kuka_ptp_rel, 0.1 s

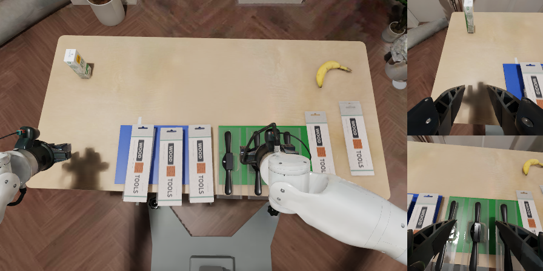R joints -4 -45 -13 -107 132 19 -61, 483 -112 132, 51 4 -86, 11 -99 2, 79. L joints 10 -2 6 -96 -101 43 15, 450 470 140, 50 3 -86, 6 -100 0, 42. Camera 293 32 854, 29 3 -96, 7 -100 -1

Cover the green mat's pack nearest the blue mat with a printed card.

R: PTP_REL {A1 -0.18, A2 1.33, A3 -0.42, A4 0.49, A5 -1.14, A6 0.83, A7 1.68}
R: GRIP(79.2)
L: GRIP(42.3)
